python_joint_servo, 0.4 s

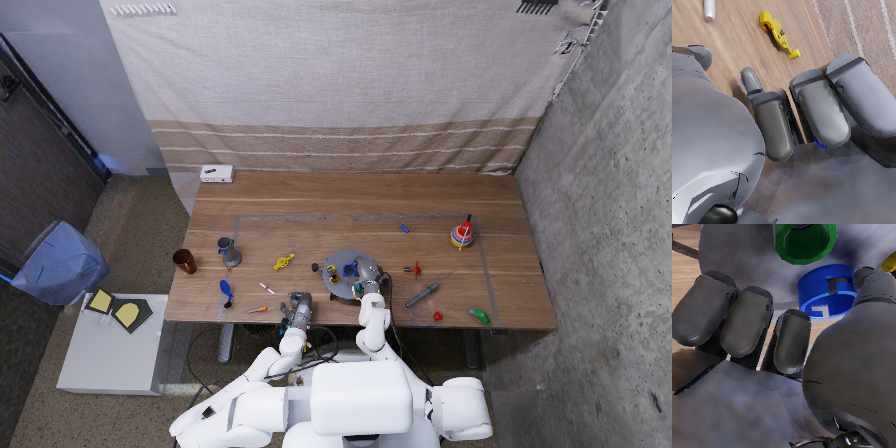R joints -60 -7 -42 -122 -83 -54 34, 506 -1 105, 29 41 -87, -82 58 0, 50, tips -54 -135 234, -54 -196 235, -22 -142 136, 2 -144 130, 17 -149 127. L joints 73 52 31 -128 136 -13 -35, 437 244 23, 59 76 -26, 79 -61 2, 29, tips -73 150 214, -70 187 215, -40 150 120, -16 154 117, 1 158 112. Camera -108 40 1402, 54 1 -84, -1 -100 -2
right.servo_j([-1.046, -0.116, -0.729, -2.126, -1.450, -0.941, 0.599])
right.gripper.move(0.050)
right.move_thumb(-0.054, -0.135, 0.234)
right.move_index(-0.054, -0.196, 0.235)
right.move_middle(-0.022, -0.142, 0.136)
right.move_ring(0.002, -0.144, 0.130)
right.move_little(0.017, -0.149, 0.127)
left.servo_j([1.269, 0.903, 0.539, -2.237, 2.377, -0.219, -0.618])
left.gripper.move(0.029)
left.move_thumb(-0.073, 0.150, 0.214)
left.move_index(-0.070, 0.187, 0.215)
left.move_middle(-0.040, 0.150, 0.120)
left.move_ring(-0.016, 0.154, 0.117)
left.move_little(0.001, 0.158, 0.112)

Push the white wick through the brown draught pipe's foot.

right.gripper.move(0.003)
left.servo_j([1.276, 0.970, 0.404, -2.255, 2.143, -0.247, -0.539])
left.gripper.move(0.032)
left.move_index(-0.070, 0.186, 0.215)
